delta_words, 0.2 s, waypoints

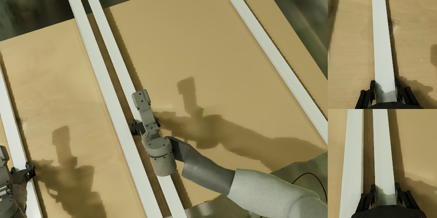R -70 970 384, -26 71 66, 93 0 37, 36. L -429 990 237, -28 71 65, 92 0 40, 36. Camera 1008, 0 92 40, 100 0 0

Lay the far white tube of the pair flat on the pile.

R right 0 tipaway 0 close 36 L right 1 up 5 away 1 close 36
